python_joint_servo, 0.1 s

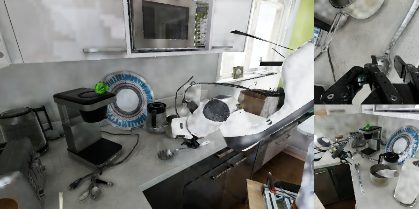R joints -10 -21 9 -153 -64 149 -24, 485 -76 126, 46 -52 -72, -81 8 -58, 35. Camera 305 525 540, 42 -84 -35, -90 -44 -2
arm.servo_j([-0.170, -0.375, 0.150, -2.677, -1.116, 2.600, -0.426])
arm.gripper.move(0.035)

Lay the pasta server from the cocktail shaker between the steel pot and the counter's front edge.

arm.servo_j([-0.166, -0.380, 0.144, -2.679, -1.114, 2.600, -0.428])
arm.gripper.move(0.036)
